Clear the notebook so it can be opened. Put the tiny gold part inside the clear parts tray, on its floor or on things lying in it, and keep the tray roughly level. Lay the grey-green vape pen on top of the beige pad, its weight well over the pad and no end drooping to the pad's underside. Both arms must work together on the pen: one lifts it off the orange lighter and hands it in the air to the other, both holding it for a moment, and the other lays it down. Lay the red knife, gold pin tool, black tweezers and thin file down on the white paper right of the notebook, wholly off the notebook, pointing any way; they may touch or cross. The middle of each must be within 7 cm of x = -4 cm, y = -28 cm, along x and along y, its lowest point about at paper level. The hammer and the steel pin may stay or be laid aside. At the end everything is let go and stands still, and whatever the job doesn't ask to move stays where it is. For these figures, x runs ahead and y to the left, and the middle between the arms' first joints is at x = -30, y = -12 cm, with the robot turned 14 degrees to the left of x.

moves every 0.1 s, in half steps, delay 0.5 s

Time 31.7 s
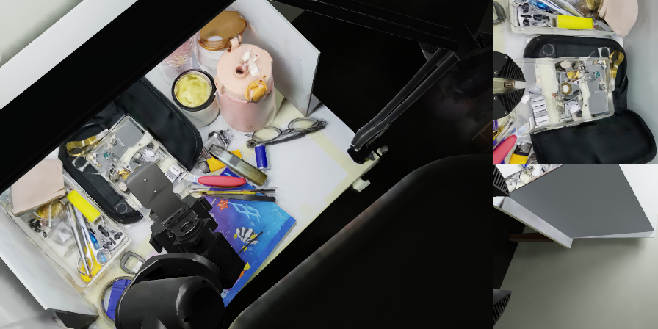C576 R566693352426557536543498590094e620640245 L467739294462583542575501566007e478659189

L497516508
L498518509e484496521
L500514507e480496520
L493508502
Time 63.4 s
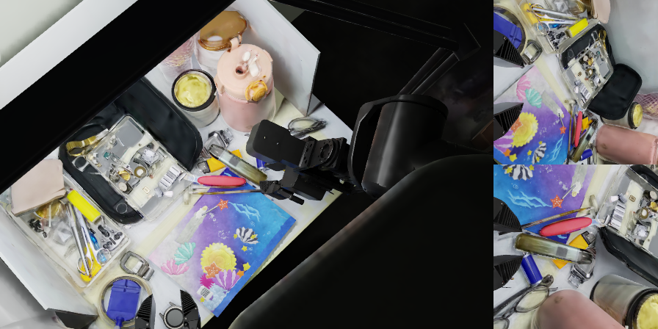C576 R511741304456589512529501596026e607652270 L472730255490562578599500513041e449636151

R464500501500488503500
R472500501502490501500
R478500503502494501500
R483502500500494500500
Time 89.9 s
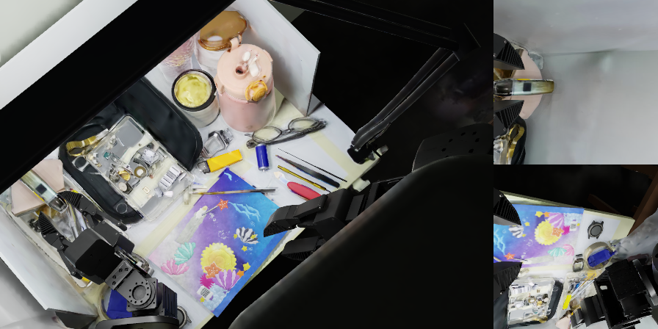C576 R514720275429571493439445557041e620627307 L427728291429532563567501574036e470658187

hold
hold
hold
hold
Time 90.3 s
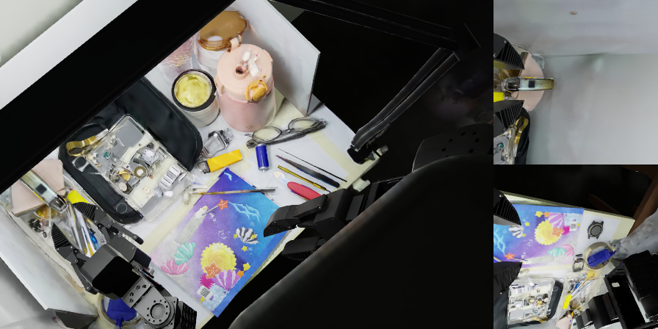C576 R514720275429571493439445557041e620627307 L434723286430533564567500574036e468656178

hold
hold
hold
hold
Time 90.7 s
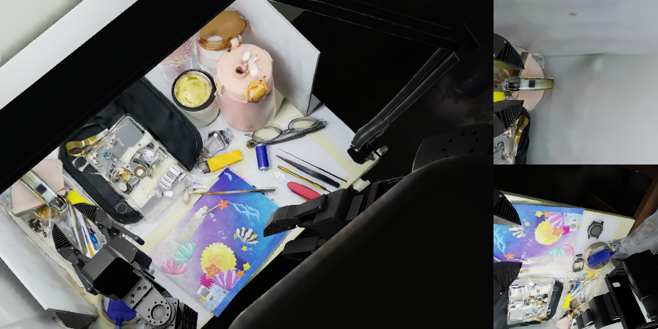C576 R514720275429571493439445557041e620627307 L434723286430533564567500574036e468656178

hold
hold
hold
hold
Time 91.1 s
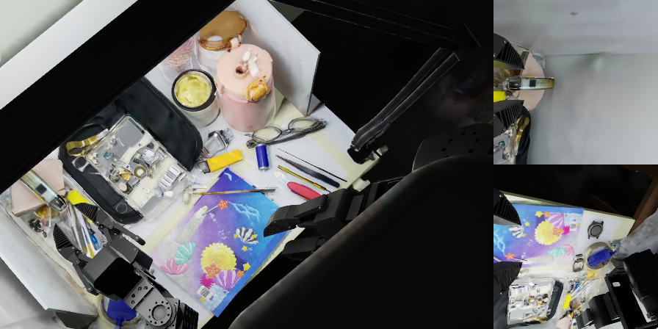C576 R514720275429571493439445557041e620627307 L434723285430533564568500574036e468656178

hold
hold
hold
hold
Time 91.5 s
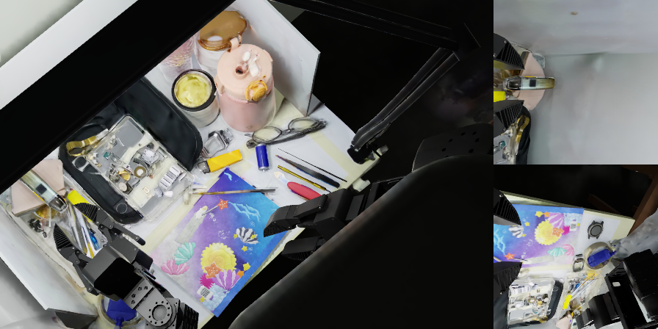C576 R514720275429571493439445557041e620627307 L434723285430533564568500574036e468656178

done
